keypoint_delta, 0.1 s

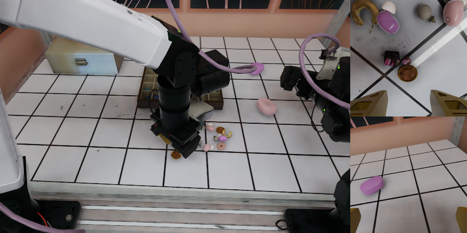R 358 367 501, 14 22 96, 98 11 -17, 93. L -1 421 311, 2 100 0, 72 -1 -69, 36. Camera 468, 0 72 69, 100 1 0

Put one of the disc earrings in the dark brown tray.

R500500500500500500500500500 L502521504494500504500499497
